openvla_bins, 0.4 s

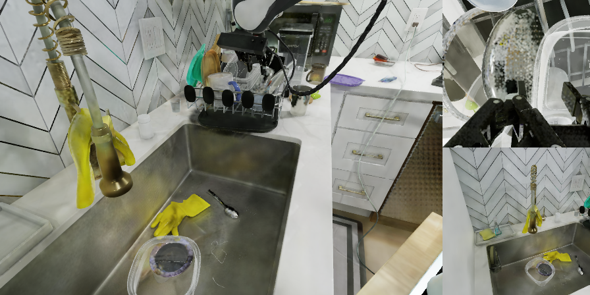R 121 -267 813, 23 53 81, -84 -32 44, 42. Camera 618, 0 -84 -54

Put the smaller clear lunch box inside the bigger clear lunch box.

128 128 128 128 128 128 128
